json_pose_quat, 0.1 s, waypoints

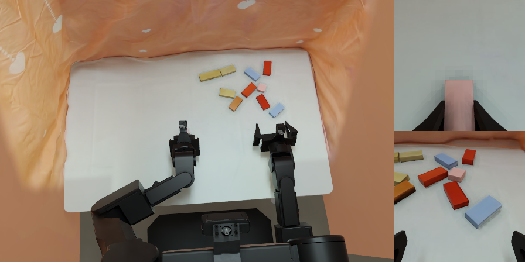R 437 -228 55, 93 0 -37, 0 -100 1, 99. L 428 83 19, 69 -1 -72, -1 -100 0, 26. Camera 79 51 1198, 30 -1 -95, -7 -100 -1
{"right": {"position": [0.437, -0.228, 0.055], "rotation": [0.003, 0.828, 0.004, 0.560], "gripper": 0.099}, "left": {"position": [0.428, 0.083, 0.019], "rotation": [0.004, 0.928, -0.006, 0.372], "gripper": 0.026}}

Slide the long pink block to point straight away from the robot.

{"right": {"position": [0.437, -0.229, 0.053]}, "left": {"position": [0.444, 0.089, 0.023], "rotation": [-0.012, 0.924, 0.023, 0.380], "gripper": 0.017}}
